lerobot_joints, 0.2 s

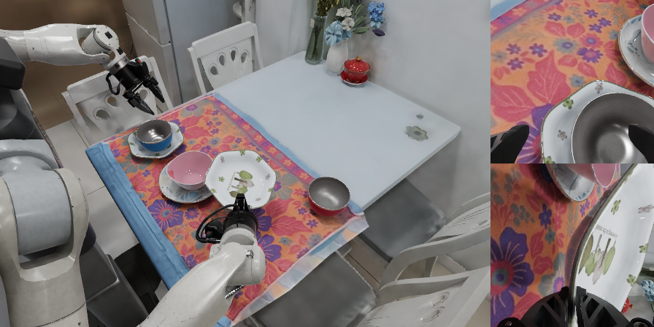R joints -116 -50 105 -115 -51 -43 27, 382 -217 116, 60 64 -49, 30 39 87, 4. L joints 68 -7 -56 -99 -48 29 -49, 406 296 140, 29 -56 -78, -81 -58 11, 79. Camera 66 -593 832, 43 52 -74, 77 -64 0
{"right_j1.pos": -116.1, "right_j2.pos": -49.6, "right_j3.pos": 104.7, "right_j4.pos": -114.7, "right_j5.pos": -50.9, "right_j6.pos": -42.9, "right_j7.pos": 26.8, "right_grip.pos": 5, "left_j1.pos": 68.1, "left_j2.pos": -7.1, "left_j3.pos": -56.0, "left_j4.pos": -98.6, "left_j5.pos": -48.4, "left_j6.pos": 29.1, "left_j7.pos": -49.4, "left_grip.pos": 95}

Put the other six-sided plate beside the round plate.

{"right_j1.pos": -126.5, "right_j2.pos": -48.6, "right_j3.pos": 114.5, "right_j4.pos": -121.0, "right_j5.pos": -51.2, "right_j6.pos": -43.7, "right_j7.pos": 27.9, "right_grip.pos": 0, "left_j1.pos": 68.1, "left_j2.pos": -7.1, "left_j3.pos": -56.0, "left_j4.pos": -98.6, "left_j5.pos": -48.4, "left_j6.pos": 29.1, "left_j7.pos": -49.4, "left_grip.pos": 97}
